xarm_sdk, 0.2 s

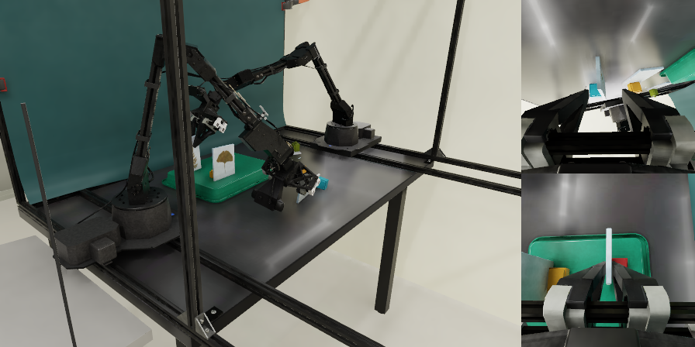R 194 136 136, -2 67 -74, 100 1 -2, 5. L -162 75 65, 26 -66 -70, 97 16 20, 40. Camera -745 899 493, 61 -71 -36, -76 -65 0
right.set_servo_cartesian([193.7, 135.9, 136.2, -178.7, -42.1, 89.5])
right.set_gripper_position(65)
left.set_servo_cartesian([-161.7, 75.3, 64.6, 163.8, 42.9, 88.4])
left.set_gripper_position(563)

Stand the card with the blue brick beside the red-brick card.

right.set_servo_cartesian([190.8, 137.3, 141.7, -177.9, -42.6, 88.9])
right.set_gripper_position(0)
left.set_servo_cartesian([-163.6, 68.0, 62.7, 167.3, 43.3, 91.4])
left.set_gripper_position(548)
